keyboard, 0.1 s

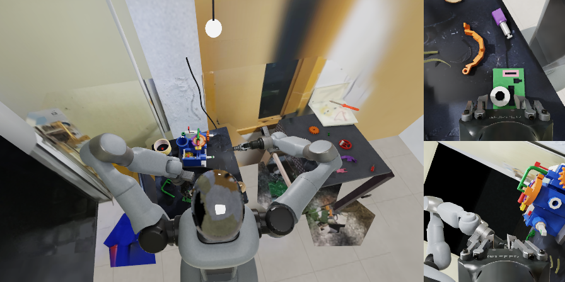R 72 1053 619, -97 -4 -23, -13 91 39, 25. L -137 1220 437, 25 97 -7, -26 0 -97, 51. Camera 1247, -2 84 54, 100 2 0

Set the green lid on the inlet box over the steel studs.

L> x2
